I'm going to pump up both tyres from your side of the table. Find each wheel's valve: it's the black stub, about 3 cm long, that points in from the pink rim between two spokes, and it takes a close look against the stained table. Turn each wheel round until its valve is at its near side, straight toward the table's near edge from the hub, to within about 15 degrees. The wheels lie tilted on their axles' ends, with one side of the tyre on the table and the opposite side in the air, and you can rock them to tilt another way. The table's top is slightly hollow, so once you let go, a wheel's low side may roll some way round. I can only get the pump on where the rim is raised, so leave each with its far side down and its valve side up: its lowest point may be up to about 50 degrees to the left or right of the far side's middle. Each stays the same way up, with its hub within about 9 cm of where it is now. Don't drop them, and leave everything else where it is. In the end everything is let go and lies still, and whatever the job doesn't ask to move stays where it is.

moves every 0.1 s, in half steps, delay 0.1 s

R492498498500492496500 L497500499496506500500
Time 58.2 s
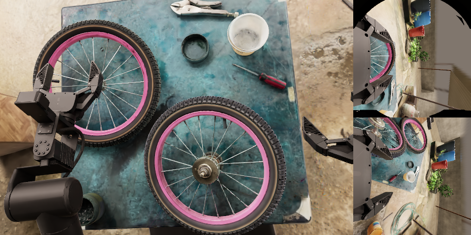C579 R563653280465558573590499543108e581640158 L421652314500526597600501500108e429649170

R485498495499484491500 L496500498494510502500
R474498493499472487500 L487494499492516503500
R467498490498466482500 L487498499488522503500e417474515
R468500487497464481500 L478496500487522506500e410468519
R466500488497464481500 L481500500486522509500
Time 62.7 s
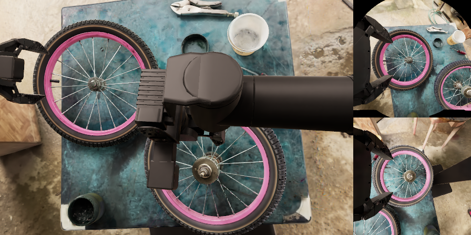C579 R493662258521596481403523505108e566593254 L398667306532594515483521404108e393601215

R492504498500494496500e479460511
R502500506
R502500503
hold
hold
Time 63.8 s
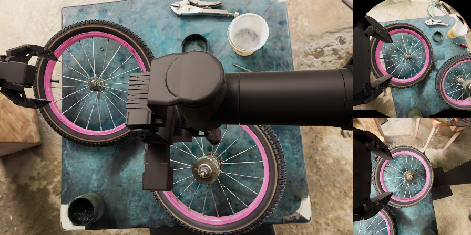C579 R492662257525595481403525502108e562588256 L401672303531595509477516404108e391592217

L468464528512490500500e508416523
L455462526512488500500e502430515
L449460528513486501500e497444507
L448458530513484501500
L457460530513486501500
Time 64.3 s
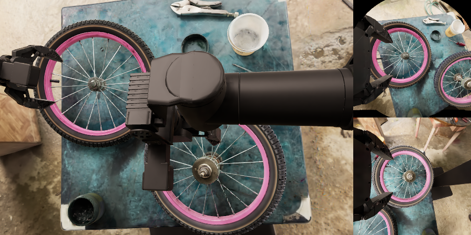C579 R492662257525595481403525502108e562588256 L402672302531595507475516404108e393584221

L470462531512486497500
L473462532514486496500
L473462532514486496500
L472462530512488497500
L480476520508492497500
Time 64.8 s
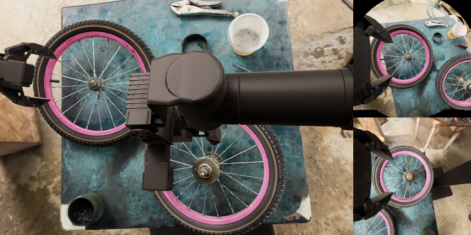C579 R492662257525595481403525502108e562588256 L400670304530595511478518404108e393582221

L488488510504494500500
L494492506
L499494503
hold
hold
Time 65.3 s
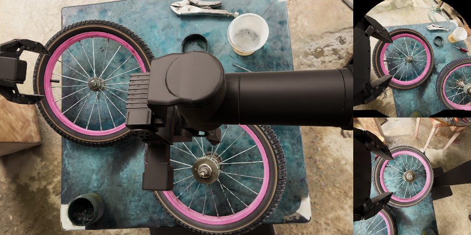C579 R492662257525595481403525502108e562588256 L398668306530594514481520404108e391580220

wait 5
R502510485499498498500 L511506498501492497491
R506518468497496499500 L520510494502484496491
R510536453496492498491 L535516487503480493478
R516546450497490495491e495488503 L545520488502476492481
R511532465498494497493e490470506 L531514490500486496487
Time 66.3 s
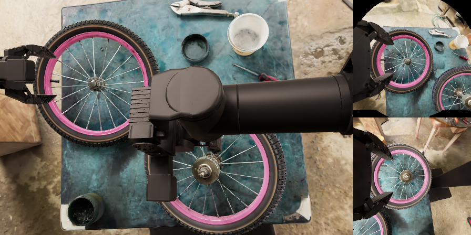C579 R493667251526595480403526498105e562590255 L402670306531593521495523403094e387576216

R517532478501494497492 L535522492501484494476
R518548472499496498494 L542534499504474491480
R516538473 L534530490500486493485
R514532481e494492502 L528532496498494497478
R511534488e495488503 L525536506501494497483
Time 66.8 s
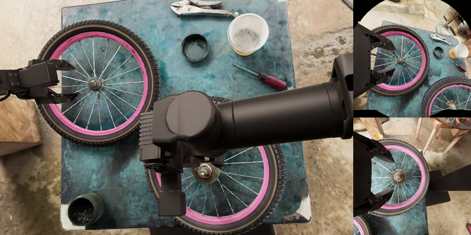C579 R495677244528594480404527494094e561589256 L410677305532591527512524404064e385576213

R514532489 L531540504499496498487
R510526489 L521534503499496498495
R506518491 L515520505
R506516491 L507518503
R506516494 L509516506
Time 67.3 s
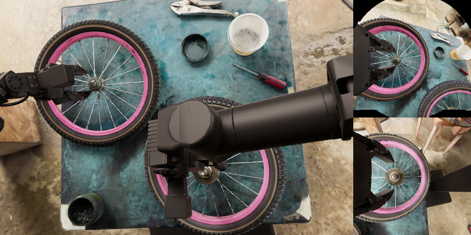C579 R498683242528594480404527494094e561589256 L415684305533590528515524404050e387580216

R506514494e496496500 L509516504
R505512497e494494502 L508512505
R504508500 L506512506
R503508498 L506512506
R503510498 L507512503
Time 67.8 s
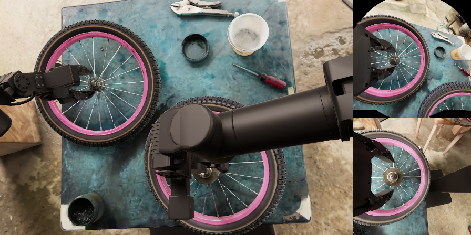C579 R499686241528594480404527494094e560589256 L417688306533590528515524404050e389582217

R503508498 L505508504
R502506499 L504504502
R500504500500498500460 L502500503500498500460
R500502500500498500460 L501500502500498500460
R502502499502500499460 L506500501502500499460
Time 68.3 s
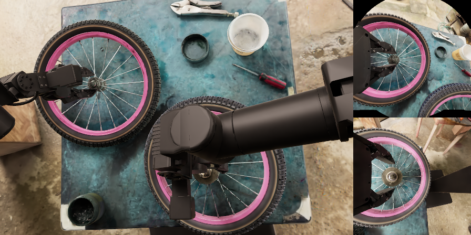C579 R499687240529594480404528494079e560589256 L417689307532590528516523404032e390583218

R497502499501500502460 L499500503503500501476
R499502498501500502460 L497500502501500502478
R499502498500500500460 L496500500501500502478
R497502499 L496500500501500502478
L496500500
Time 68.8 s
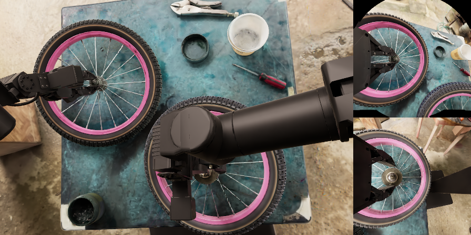C579 R499687240529594481404528493071e561589256 L418689306533590528516524404023e390583218

L495500503
L495500503
L497500502
L497500502
L497500502
L497500502
L497500502
R506498501495500508490 L495500503497500499490
R510496505492500514490 L495498503
R515494512493510519490 L494498506496498498490
R516492514497520521490 L495498508492498495490
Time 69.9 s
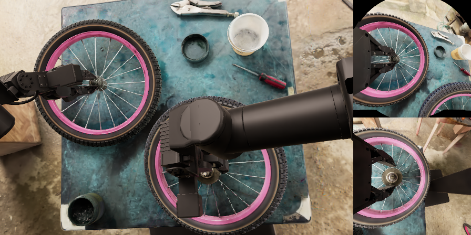C579 R501687240523594477403522493071e566589255 L418689307533590527516523404023e390583218

R514490515497528521490 L495496510491488494490
R513490513498532520490 L498494511493480493490
R513490513497536518490 L499494510495478492490
R511492510496536517490 L501494509495476492490
R508492509497536514490 L504494510495476492490
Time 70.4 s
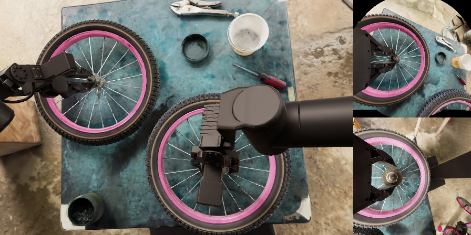C579 R504686243499596471402505519071e584589249 L416688309534590526531515406023e391584219

R507492507497536514490 L505494508496478493490
R507492507497536514490e558514461 L505494508496476493490
R505492508496536512490e553516460 L505494508497476492490
R504492507496536512490 L507494507497478492490
R503492505496536512490 L508494509497476492490
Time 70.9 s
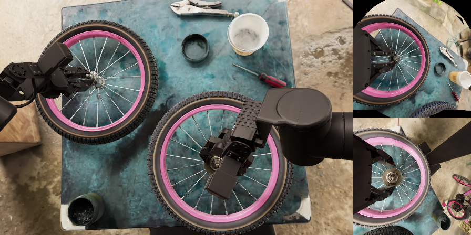C579 R507686245479593471414496551071e598591241 L414688310532590530553510416023e391583219

R502492506495536510490 L508494509497476495490
R502492506494536509490 L510494508498476494490
R500492504494536509490 L510494508498476494490
R500492504495536508490 L510494508498478494490
R499494503495536508490 L511494510498478494490
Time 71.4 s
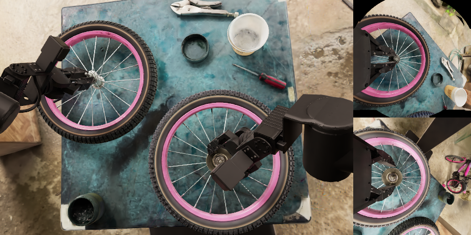C579 R508685247463590477437494577071e606592233 L414688311527590534571506430023e391583219

R499494503494534506490 L511494510498476494490
R499494503494534506490 L511494510500476496490
R499494503493536504490 L511494510498476497490
R499494503493536504490 L511494510500476496490
R499494503493536504490e512514478 L511494510500476496490
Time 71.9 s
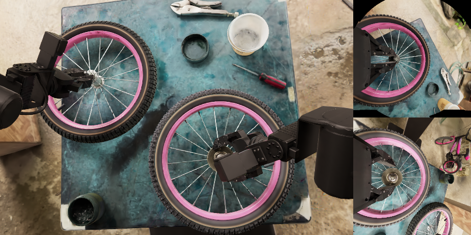C579 R508685248453587487467497594071e611592228 L413688311519591537586503449023e391584219

R498494504492536503490e509516480 L511494510500476496490
R497494502490536504490 L512494511498476494490
R497494502492534503490 L510494512498474494490
R496494500491534501490 L510494512500474496490
R494494502491534501490 L511494514500476496490
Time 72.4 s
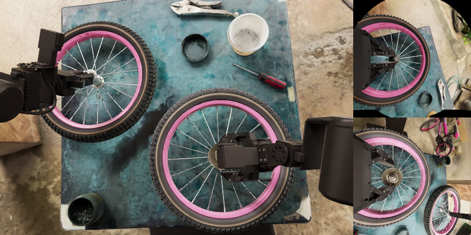C579 R509685250449586498501503600071e613595224 L413688312511592539596501471023e392585220

R494494502491534501490 L511494514500476496490
R492494503490534499490 L511494514501474497490
R492494503490534499490 L511494514501474497490
R490494504492534498490 L510494515500476496490
R490494504492536498490 L510494515500474496490
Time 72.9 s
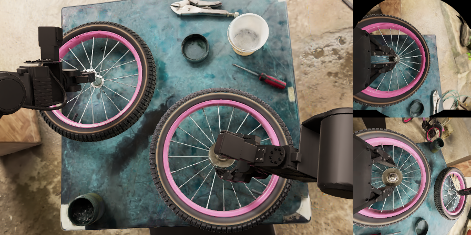C579 R510685252453588508535510593071e611598225 L413688312501593538600501493023e394588221

R489494505489534498490 L510496515501474497490
R490494506489534498490e486530500 L510496515501474497490
R488494508491534496490e484532501 L510496515500474496490
R486494509491536496490 L508496516498474497490
R485496510490534495490 L509496518499474498490
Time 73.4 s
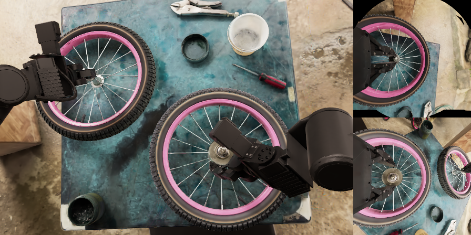C579 R510686253462591515564515575071e608603226 L413688313492594534599502516023e397590223

R485496510489534493490 L509496518499474498490
R486498511489534493490 L509498518498480497490
R486498511487532491490 L509498518498486497490
R484500512489518493490 L510498515498492497490
R483500511490506495490 L509498514
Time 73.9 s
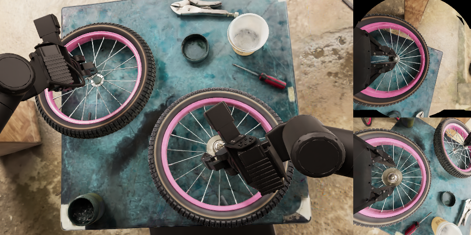C579 R508686256475596514585515551071e601609229 L413688315486595528594505532023e403592226

R485500510491502496490 L508498512501500497490
R486500504493500497490 L509498511
R488500503492500498490 L509498511501498497490
R488500503491498496490 L509498511
R489500502494498499490 L509498511
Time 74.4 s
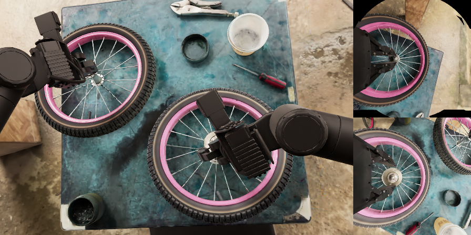C579 R507687259480598508587514547071e596610234 L413688316486596526594505533023e406592228

R490498499 L508498509
R492498498 L508498509
R492498498 L508498509
R492498498 L508498509
R492498498 L508498509
R492498498 L508498509
R492498498 L508498509
R492498498499500503529 L508498509501500497533
R492498498499500503529 L508498509501500497533
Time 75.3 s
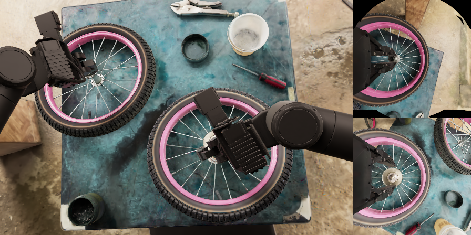C579 R506687259481598506587514548071e594610235 L413688316486596526594505533024e406592229

R494498499499498503526 L507498507501500497529
R501500502500500500511 L501502502501500497512
R502500503
hold
hold
